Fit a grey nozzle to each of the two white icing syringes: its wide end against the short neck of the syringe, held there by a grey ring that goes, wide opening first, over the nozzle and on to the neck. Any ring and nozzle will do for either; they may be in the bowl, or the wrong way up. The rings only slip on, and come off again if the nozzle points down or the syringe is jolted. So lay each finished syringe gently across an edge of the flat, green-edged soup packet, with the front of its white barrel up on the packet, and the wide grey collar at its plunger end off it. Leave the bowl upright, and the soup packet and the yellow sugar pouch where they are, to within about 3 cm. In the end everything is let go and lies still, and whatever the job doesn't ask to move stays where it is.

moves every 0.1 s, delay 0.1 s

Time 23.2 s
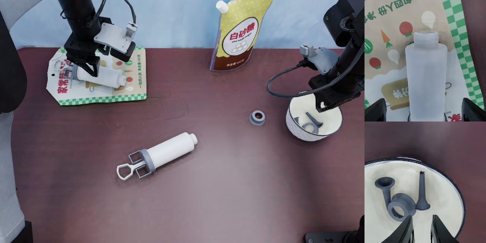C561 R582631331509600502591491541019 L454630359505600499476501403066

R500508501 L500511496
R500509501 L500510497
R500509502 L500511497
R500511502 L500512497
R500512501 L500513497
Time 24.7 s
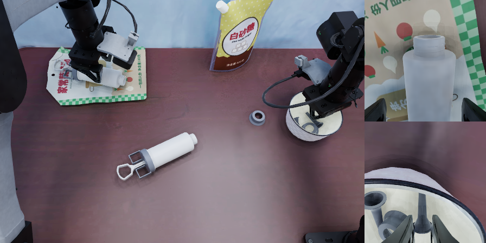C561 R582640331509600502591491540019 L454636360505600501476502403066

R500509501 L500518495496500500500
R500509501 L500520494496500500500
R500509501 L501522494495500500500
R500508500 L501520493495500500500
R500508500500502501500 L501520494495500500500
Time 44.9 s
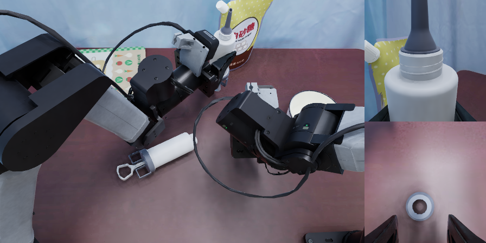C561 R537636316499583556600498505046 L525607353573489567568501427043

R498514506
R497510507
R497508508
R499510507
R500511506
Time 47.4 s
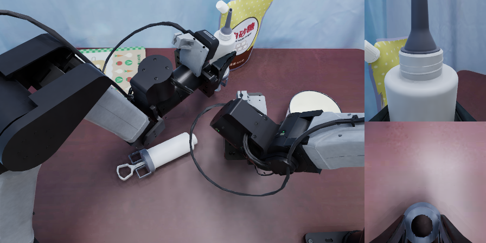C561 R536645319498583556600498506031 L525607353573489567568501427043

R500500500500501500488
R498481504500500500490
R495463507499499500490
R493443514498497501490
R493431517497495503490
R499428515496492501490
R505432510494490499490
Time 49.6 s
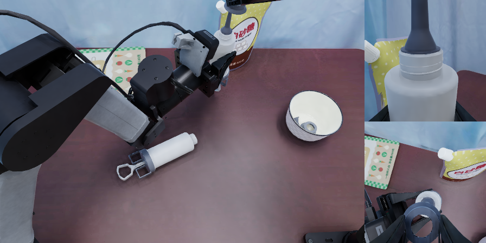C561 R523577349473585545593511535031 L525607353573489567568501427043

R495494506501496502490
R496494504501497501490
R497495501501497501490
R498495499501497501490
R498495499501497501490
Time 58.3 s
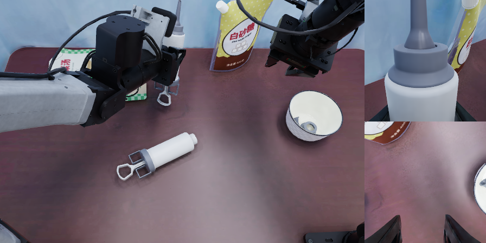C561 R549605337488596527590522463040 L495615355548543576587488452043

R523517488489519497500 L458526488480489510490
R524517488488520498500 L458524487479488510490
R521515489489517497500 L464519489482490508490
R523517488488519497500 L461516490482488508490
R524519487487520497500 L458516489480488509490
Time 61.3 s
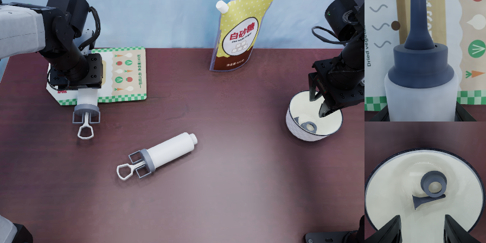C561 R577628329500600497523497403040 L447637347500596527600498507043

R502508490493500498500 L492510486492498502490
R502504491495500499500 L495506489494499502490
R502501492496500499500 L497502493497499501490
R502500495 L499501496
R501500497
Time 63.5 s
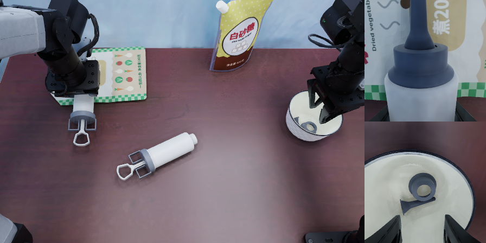C561 R577630327502600491523491403040 L445639344498598521600501509043

L501506501
L501509500
L500511500
L500510499
L500510500
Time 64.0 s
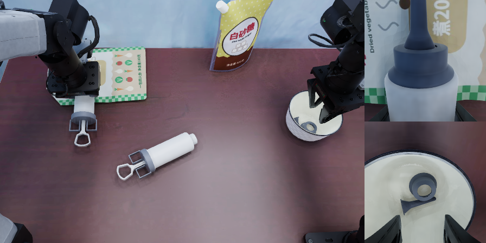C561 R577630327502600491523491403040 L445641344498598521600500509043

L501510501
L501511501
L500512500
L500513499
L500515499
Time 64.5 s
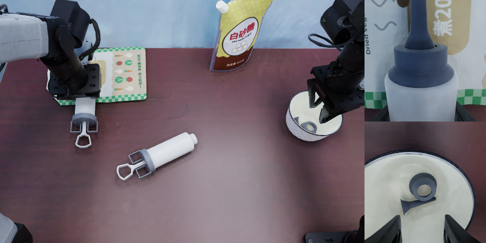C561 R577630327502600491523491403040 L445642344498598522600500509044

L500516499
L500517498
L500515498
L500500500500500500500
hold
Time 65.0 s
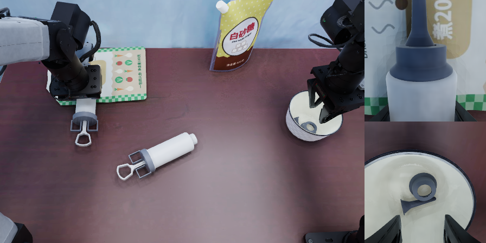C561 R577630327502600491523491403040 L445643345498597523600500509043

hold
hold
L500500500500500500522
L500500500500500500522
L500500500500500500513
hold
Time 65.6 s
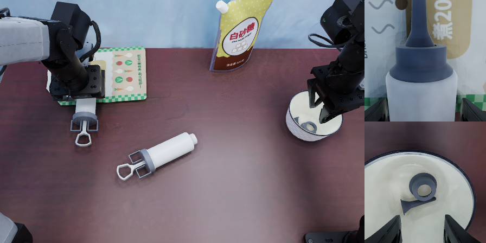C561 R577630327502600491523491403040 L445643345498597523600500509064

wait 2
R501505500 L502486500500501500500
R501509500 L504471499499502500500
R501511499 L505464500
R502515496 L515457496500508500500
R502517494 L524459487499514501500
R502515495 L526468482498516501500
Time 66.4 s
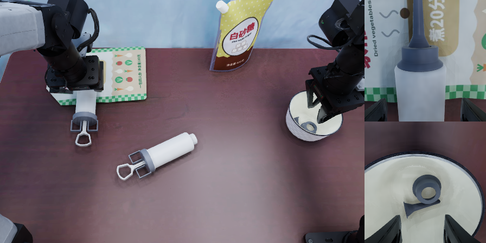C561 R577633327501600492523492403040 L448634345498597522600500506064

R503516496 L530476478497520501500
R503517497 L531481475496522501500
R503514496 L526485481497518501500
R503514496 L529485480497520500500
R503514496 L531486479497521500500
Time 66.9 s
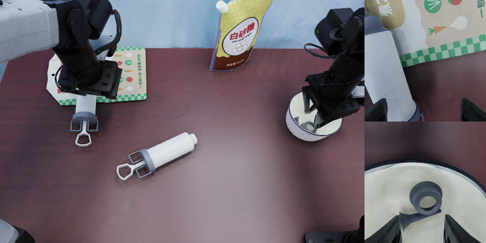C561 R577637327501600492523492403040 L458630337500599517599503483064

R503516495 L537485476497525500500
R503516494 L541484474498528500500
R503514495 L540484474497528500500
R503512496 L539484475497528500500
R503511496 L540484476497527499500
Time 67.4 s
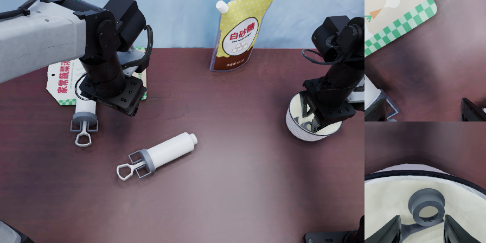C561 R577641327501600492522492403040 L472628327502599512588504453064

R503511495 L540487475496527500500
R503509494 L540490473495528500500
R503507494 L540492472494527501500
R503505494 L528497479494520501500
R503505494 L523500480494518502500
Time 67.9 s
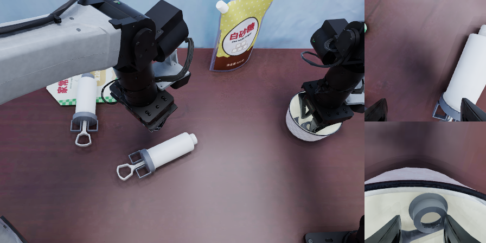C561 R577643327501600493523493403040 L488624319505599509569503427064

R503505494 L520501481495516502500
R503505494 L521500481496516501500
R503505494 L520500483496514501500
R503505495 L515503487496511500500
R503505495 L511506491496508500500
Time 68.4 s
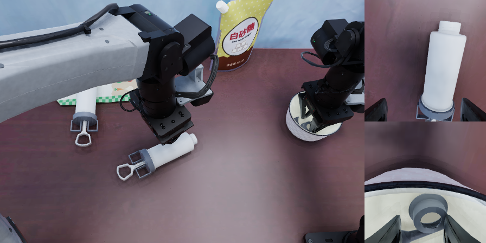C561 R577643327501600493523493403040 L494625314503600506556503417064

R503505494 L509508492497507500500
R503505494 L509509492497506500500
R503505495 L509510492497506499500
R503505495 L508512492497506500500
R503505494 L508513491497506500500
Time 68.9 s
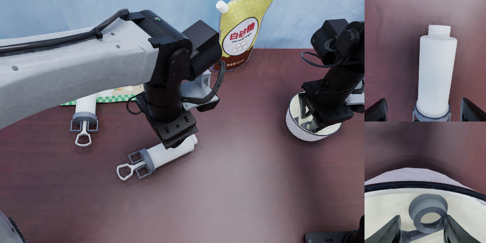C561 R577643327501600493523493403040 L495627313503600505553502415064

R503505494 L507511492497505500500
R503505494 L506508493497504500500
R503505494 L504506494497504500500
R503505495 L503505494497503500500
R503505495 L503505494497503500500
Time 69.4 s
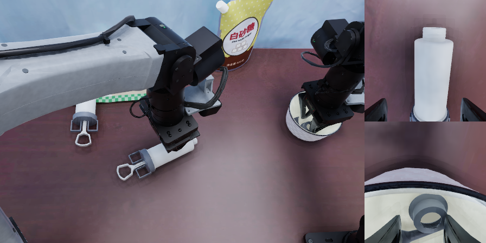C561 R578643327501600493523493403040 L496629312503600505551502414064

R503505494 L503505494497503500500
R503505495 L503504494497503500500
R503505495 L502503496
R503505494 L501501497
R503505494
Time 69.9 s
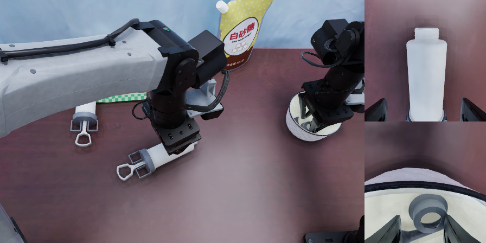C561 R578643327501600493523493403040 L497630311504600502549500413064

R503505494
R503505494
R503505495
R503501494
R503497493
R503497493
R503497493
R503497493
R503497493
R502497493
R501497495
R500497498
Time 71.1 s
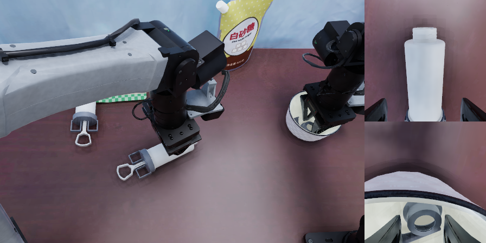C561 R579643325502600491523490403040 L497630310504600502548500412064

R499497501
R499497502
R499498502
R499499502
R499499502
R499499502
R499499502
R499499502
R500499502
R500499502
R500499502
R499500502
R499500502
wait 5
R500503501
R500505501
R500507501
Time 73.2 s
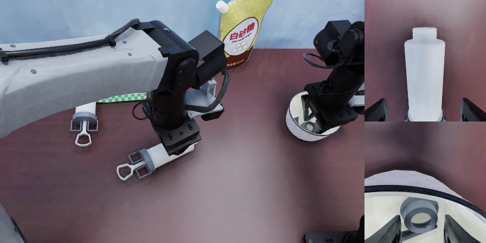C561 R579642325502600491523491403040 L497630310504600502548500412064

R500508501
R500508500
R500508498
R500508497
R500508496
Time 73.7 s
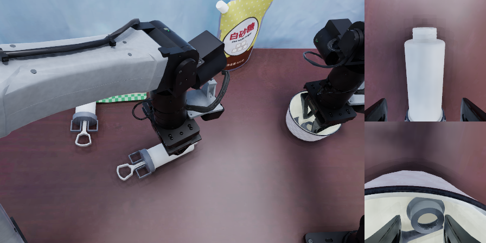C561 R578642327501600494523493403040 L497630310504600502548500412064

R501508496
R501508495
R501506495
R500505495
R500505496
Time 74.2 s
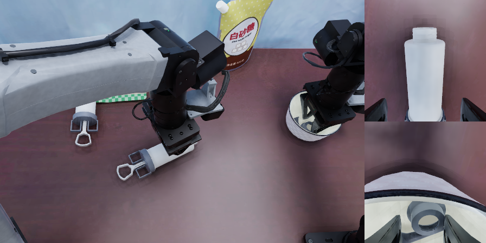C561 R578643327501600493523493403040 L497630310504600502548500412064

R501501495
R501497495
R501498495498500500507
R501498495498500500507
R500498494498500500505
R500497495
R500497496
R501497497
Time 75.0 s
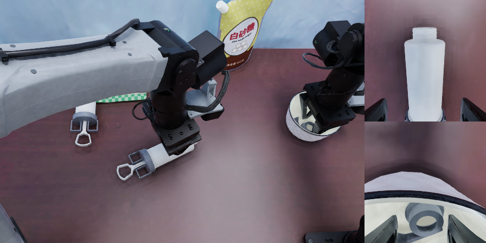C561 R578643326501600492523492403047 L497630310504600502548500412064

R500499497
R500501497
R500502498
R500504499
R499503501
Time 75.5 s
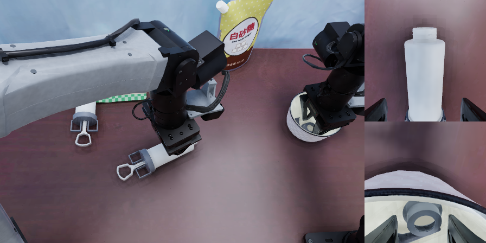C561 R579643325502600491523491403047 L497630310504600502548500412064

R499503502
R499503502
R500503502
R500503502
R499503502
R499503502
R499502502
R500501502
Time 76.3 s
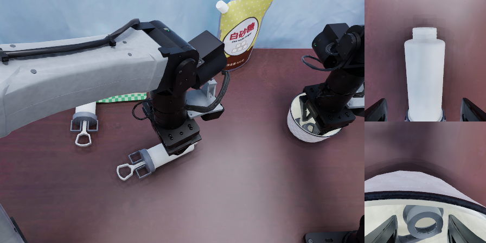C561 R579644325502600491523491403047 L497630310504600502548500412064

hold
hold
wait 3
R500499500500500500471
R500499500500500500471
R499499500500500500484
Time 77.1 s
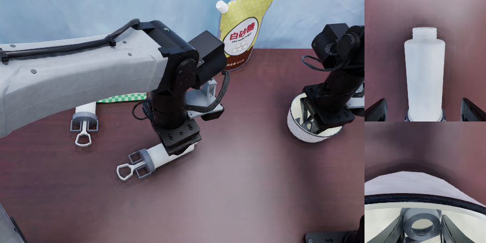C561 R578644325502600492523491403032 L497630310504600502548500412064

R500499500500500500487
R500499500500500500487
R500499500500500500487
R499484504
R498469507500499500490
R498455508501498500490
R498449505500497500490
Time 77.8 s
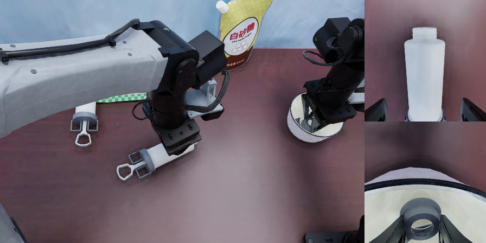C561 R578638329501600493523493403032 L497630310504600502548500412064

R489453491499491500490
R480457482499485500490
R470470473500479500490
R467481472501476501490
R468489472501475501490
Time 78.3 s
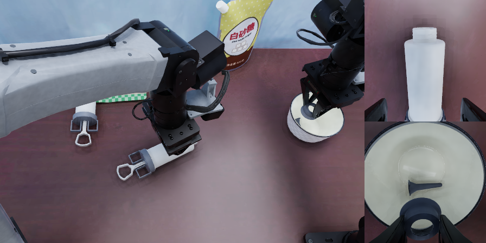C561 R569625325502600495540495409032 L497630310504600502548500412064

R470496470501476501490
R472502471501476501490
R474507473502476502490
R479519483504479503490
R484526492505483504490
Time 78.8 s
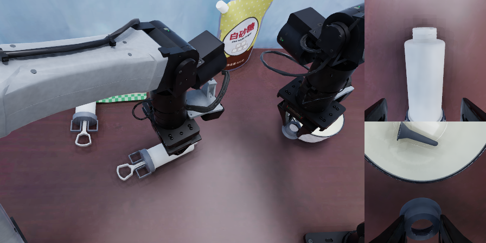C561 R558628313504600494567493426032 L497630310504600502548500412064

R487527499505487504490
R489522504506490505490
R490519507506492504490
R492517506504494504490
R493515505503495503490
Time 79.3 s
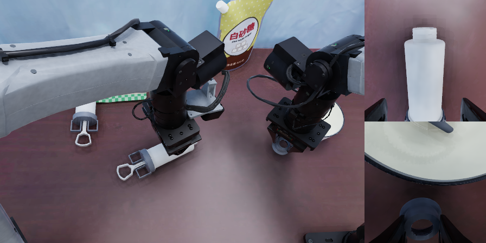C561 R557639311502600497575496434032 L497630310504600502548500412064

R493512504503496503490
R494511503502496502490
R494510503502497502490
R495510503502497502490
R496510502502498502490
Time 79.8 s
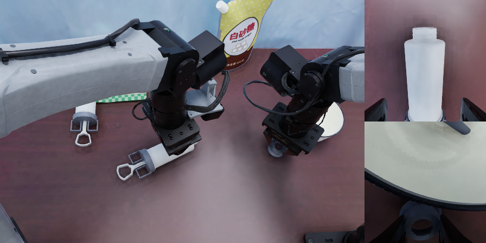C561 R556643311502600498576497435032 L497630310504600502548500412064

R496507502
R496505502
R496502502
R496502501
R497501501
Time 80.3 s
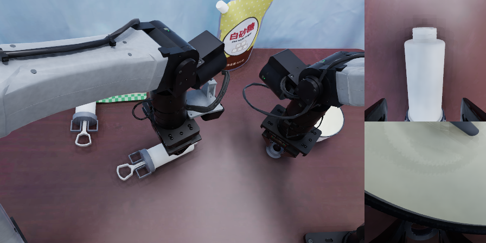C561 R556644312501600499576499436032 L497630310504600502548500412064

R497501500
R497501500
R498501499
hold
hold
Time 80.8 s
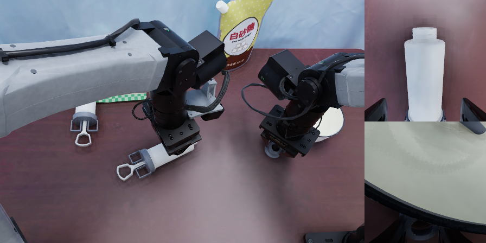C561 R555645312500600500577500437032 L497630310504600502548500412064

hold
hold
R500500500500500500514
R500500500500500500514
R500500500500500500511
hold
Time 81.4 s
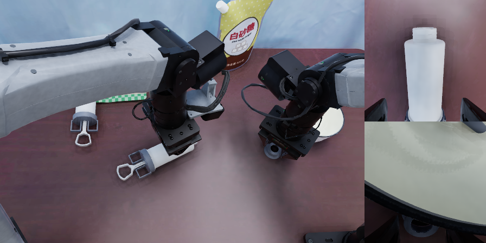C561 R555645312500600499577500437044 L497630310504600502548500412064

hold
hold
R499482500500498500500
R498464500500496500500
R500453502500489501476
R502449503501483503476
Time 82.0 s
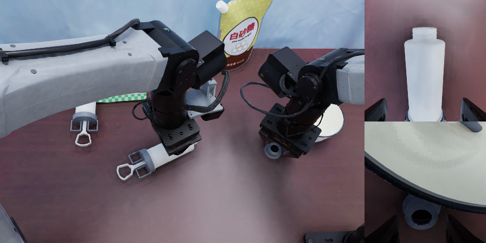C561 R554639313499600500580500440034 L497630310504600502548500412064

R508459500500478502487
R513468498499476501500
R515475501499475501500
R515477505500474502500
R516481510501473503500
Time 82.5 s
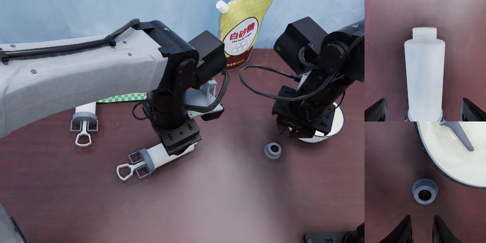C561 R557628314497600499593503464021 L497630310504600502548500412064

R517484513501472503500
R519487515502472504500
R519490516502472504500
R520494516501471504500
R520495516501471504500
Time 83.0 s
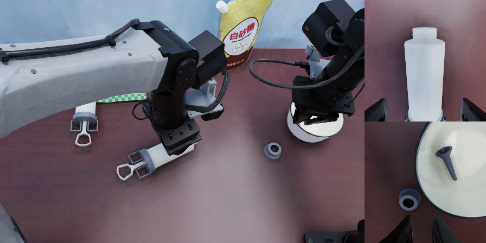C561 R566625320494600499600506494021 L497630310504600502548500412064

R519496516502472504500
R517496514503474504500
R513497511503478504500
R508500509502483503500
R504502508502488503500
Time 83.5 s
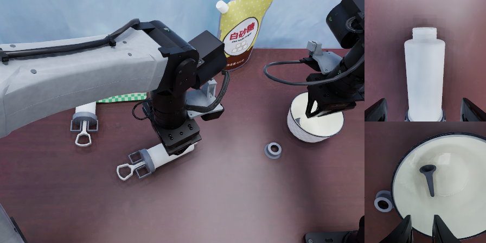C561 R573627324491600497597509521021 L497630310504600502548500412064

R502504508502491503500
R502504508503494503500
R503506507503495503500
R503507505502496503500
R502508504501496502500
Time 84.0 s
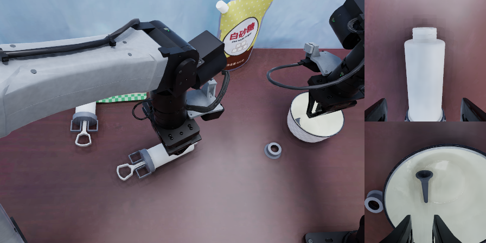C561 R574629325490599498595510530021 L497630310504600502548500412064

R501505504501498502500
R500502503
R500500503
R500500502
R500500502
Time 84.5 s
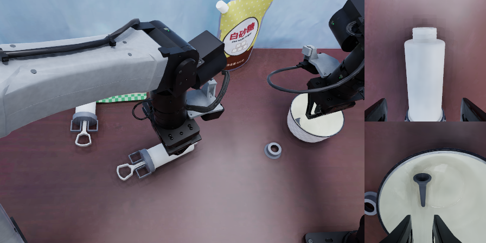C561 R574630326490599498594510533021 L497630310504600502548500412064

hold
hold
hold
hold
hold
hold
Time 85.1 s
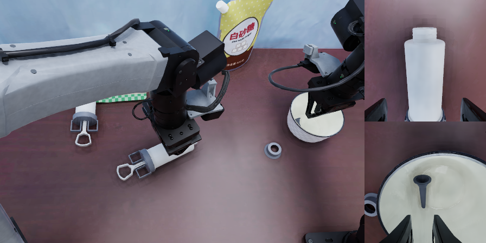C561 R574630326488599499594511532021 L497630310504600502548500412064

hold
R500503500
R500506500
R499508499
R499509499
R498508500
R498508501
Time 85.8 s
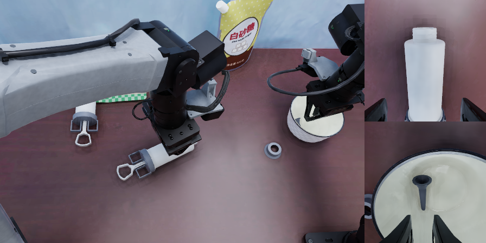C561 R574633326488599498594512532021 L497630310504600502548500412064

R498508501
R497509501
R497509501
R497508501
R497508501
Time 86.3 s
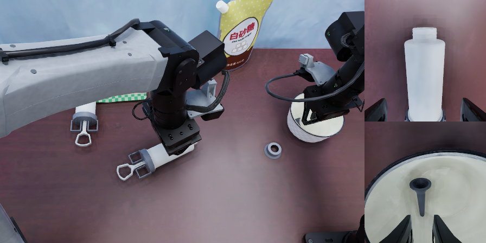C561 R574637325488599498594512532021 L497630310504600502548500412064

R497508501
R497509501
R496509501
R496508501
R495508501
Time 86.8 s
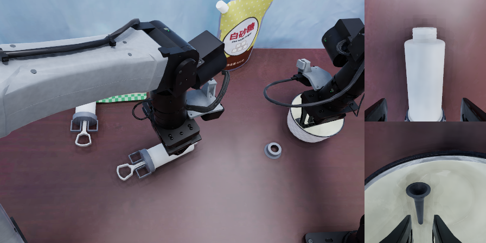C561 R574640325488599498594512532021 L497630310504600502548500412064

R495508501
R495509500500500500500
R495509501
R496507501
R496505501
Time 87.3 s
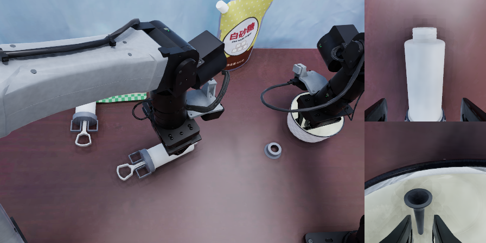C561 R574644325488599497594512532021 L497630310504600502548500412064

R496502501
R496501500
R496501500
R497501499
R497500499
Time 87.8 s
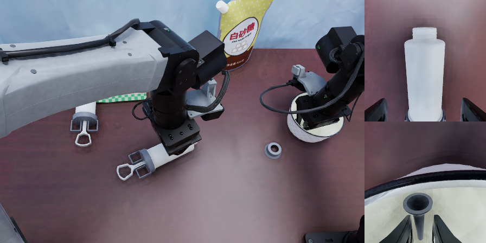C561 R573644325488599498594512533021 L497630310504600502548500412064

R498500499
hold
hold
hold
R500501500
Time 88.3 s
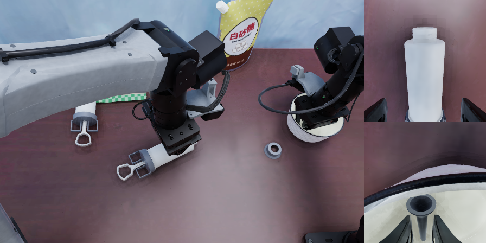C561 R573644325488599498594512532021 L497630310504600502548500412064

R499501500
R500501500500499500485
R500501500500499500485
R500501500500500500494
hold
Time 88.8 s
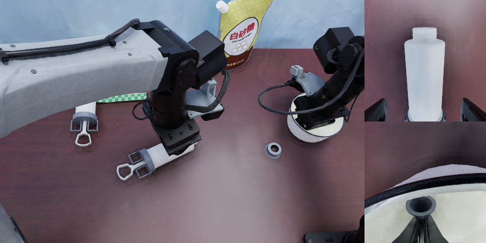C561 R573645325488599498594512532008 L497630310504600502548500412064

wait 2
R502484502
R504468504
R504453505500502499500
R504443505501503499500
R494449505500510497500
R484458505497517495500
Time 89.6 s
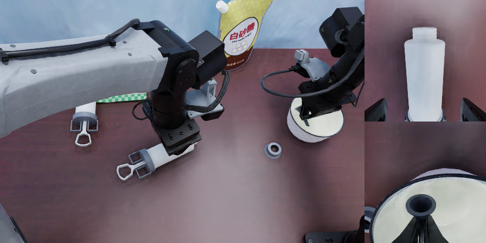C561 R571630330488599500595511528008 L497630310504600502548500412064

R473474507496523494500
R467487509495526493500
R481496505496522493500
R482501507498523493500
R479503510500524492500
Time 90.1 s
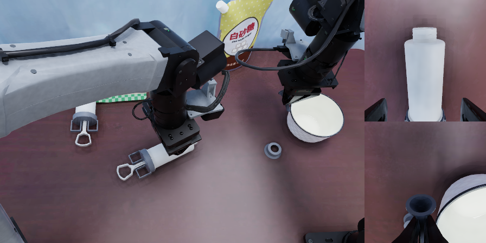C561 R559628332492600498599508509008 L497630310504600502548500412064

R482501512501521493500
R483512511502519494500
R490519511503518495500
R492522513504516495500
R496524510503512495500
